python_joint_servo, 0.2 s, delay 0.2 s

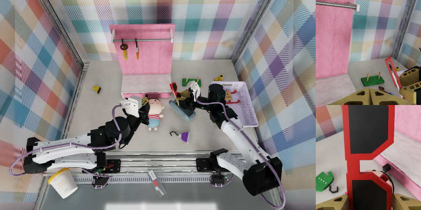R joints 18 58 45 -9 -41 -7, 273 -108 268, 47 83 -30, 84 -53 -14, 33. L joints -77 54 50 3 -51 -10, 192 48 376, 89 -45 -1, -44 -88 17, 0. Camera -161 1 954, 50 0 -87, -1 -100 -1
right.servo_j([0.308, 1.017, 0.780, -0.165, -0.719, -0.130])
right.gripper.move(0.033)
left.servo_j([-1.346, 0.940, 0.873, 0.054, -0.887, -0.167])
left.gripper.move(0.000)

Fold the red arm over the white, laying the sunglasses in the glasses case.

right.servo_j([0.165, 1.188, 0.892, -0.519, -0.733, -0.372])
right.gripper.move(0.000)
left.servo_j([-1.346, 0.924, 0.875, 0.011, -0.905, -0.175])
